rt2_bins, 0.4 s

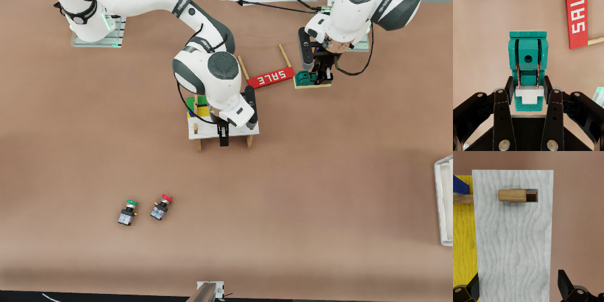R 493 19 120, 0 -1 -100, 100 8 0, 89. L 321 331 173, 1 0 -100, -100 -8 -1, 45. Camera 891 38 1033, -34 -1 -94, -1 100 0

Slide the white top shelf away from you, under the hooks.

0 128 128 128 128 128 128 0 128 128 128 128 128 128 240
